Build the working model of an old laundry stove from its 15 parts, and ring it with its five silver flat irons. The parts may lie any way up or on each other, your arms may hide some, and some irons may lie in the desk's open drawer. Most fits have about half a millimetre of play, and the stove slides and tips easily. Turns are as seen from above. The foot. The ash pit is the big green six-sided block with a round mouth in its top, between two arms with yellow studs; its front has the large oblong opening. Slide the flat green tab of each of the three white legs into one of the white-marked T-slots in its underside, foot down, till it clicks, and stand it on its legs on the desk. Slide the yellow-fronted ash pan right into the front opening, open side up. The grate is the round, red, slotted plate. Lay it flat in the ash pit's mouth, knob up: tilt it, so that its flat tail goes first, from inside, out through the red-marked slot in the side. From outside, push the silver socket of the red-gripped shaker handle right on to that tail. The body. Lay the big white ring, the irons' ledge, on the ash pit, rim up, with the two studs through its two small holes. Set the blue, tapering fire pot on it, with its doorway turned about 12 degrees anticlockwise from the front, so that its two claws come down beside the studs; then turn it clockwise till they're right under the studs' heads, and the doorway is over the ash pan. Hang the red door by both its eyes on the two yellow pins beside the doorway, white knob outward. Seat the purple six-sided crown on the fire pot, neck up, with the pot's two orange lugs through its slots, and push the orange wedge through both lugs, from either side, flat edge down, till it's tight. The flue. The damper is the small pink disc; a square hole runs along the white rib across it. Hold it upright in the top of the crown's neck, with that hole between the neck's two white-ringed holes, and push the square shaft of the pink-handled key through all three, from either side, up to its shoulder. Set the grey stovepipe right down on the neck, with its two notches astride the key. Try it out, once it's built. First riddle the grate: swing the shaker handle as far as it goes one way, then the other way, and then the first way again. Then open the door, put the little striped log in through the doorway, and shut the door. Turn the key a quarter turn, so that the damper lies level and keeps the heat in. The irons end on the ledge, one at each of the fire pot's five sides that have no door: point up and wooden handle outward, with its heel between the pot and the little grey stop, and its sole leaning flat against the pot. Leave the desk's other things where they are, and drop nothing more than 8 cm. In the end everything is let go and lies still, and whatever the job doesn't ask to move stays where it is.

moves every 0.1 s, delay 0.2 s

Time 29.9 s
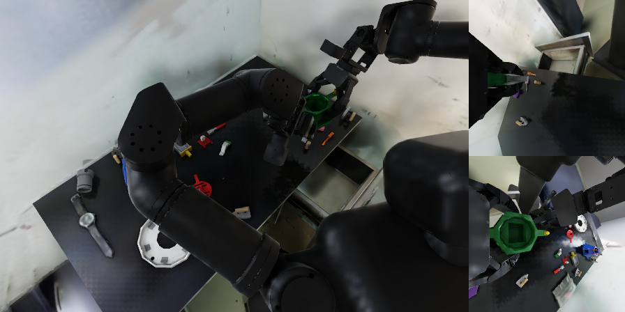C556 R560649388454581465459516590084e650577353 L556658376546581535420521556014e465591310

L501499502
L501499502
L501499501
L501499501
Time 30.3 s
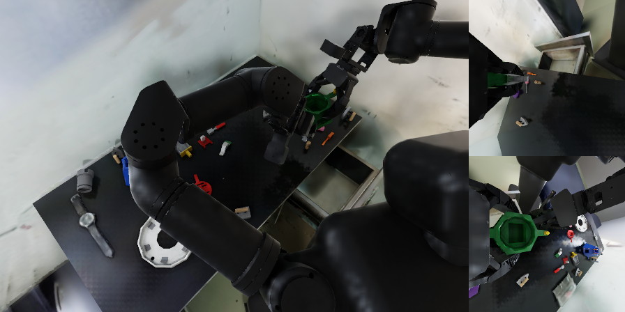C556 R560649389454582465460516590084e650577353 L556658377546581535420521556014e465591311

L501499502
L501499502
L501499501
L501499501
L501499502
L501499502
L501499501
L501499501
L501499501500500500514
L500500500500500500510
L498496499500500500508
R501501503 L496493497
R501501502 L488486493
R501500502 L482480489
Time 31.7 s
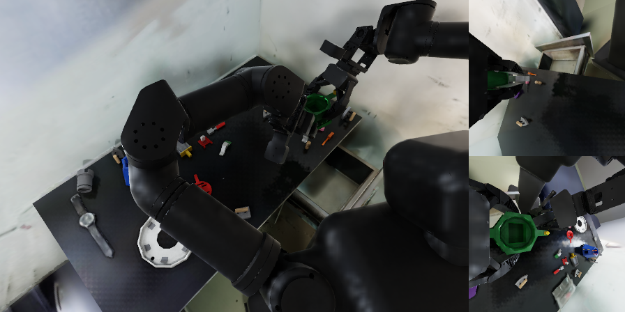C556 R560649388454581464459516590084e650577353 L556657377546581535420521556022e465590310

R501500502 L473489494499499503506
R501500502 L467502499498499505506
R501500502 L471508501497498504505
R501500502 L472512503497498504500
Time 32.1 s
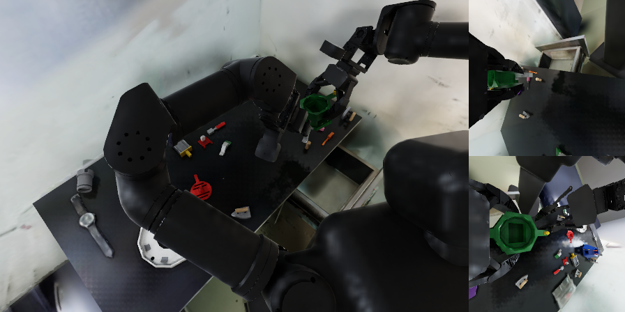C556 R560649388454581464459516590084e650577353 L548652374544583534419520556025e462588305

L469516503497498505500
L467517503497498506500
L468517503496498506500
L467518504496498505500
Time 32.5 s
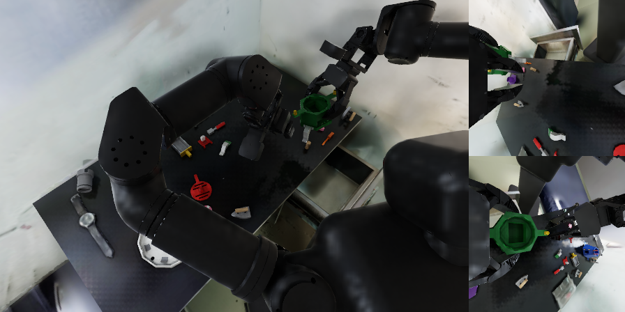C556 R560649388454581464459516590084e650577353 L536656376538587533417516553029e461588303

L467518503497498505500
L468518502496497505500
L468518502496497505500
L468518503497498505500
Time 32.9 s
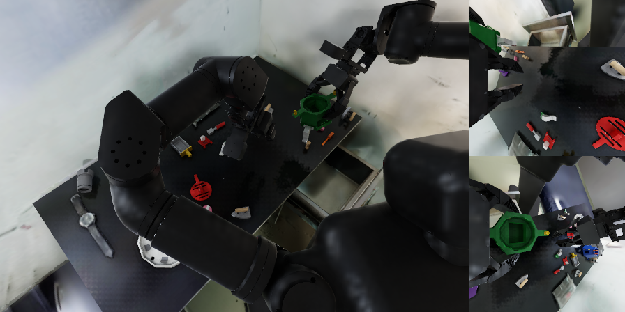C556 R560649388454581464459516590084e650577353 L522663378530590530414512550029e460589303

L468519502496498506500
L466519502496497506500
L468518502496498505500
L470518502496498505500
